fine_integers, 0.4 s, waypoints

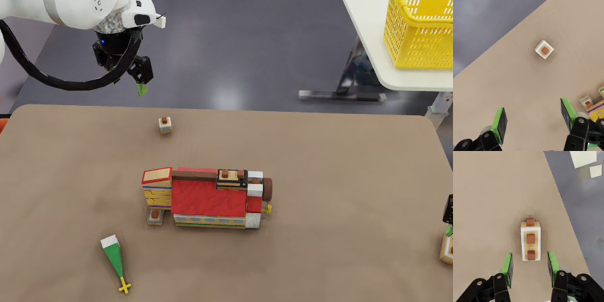R 373 -503 75, -1 1 -100, -41 -91 0, 51. L 678 231 179, 0 1 -100, -46 -89 0, 76. Camera 12 -32 778, 62 3 -78, 4 -100 0
37332,-50251,7524,-30677,6605,131,5094,67769,23109,17908,-30491,7343,63,7593

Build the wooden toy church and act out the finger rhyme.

37377,-50472,2116,-30646,6752,137,5195,67773,23101,17895,-30495,7349,64,7529
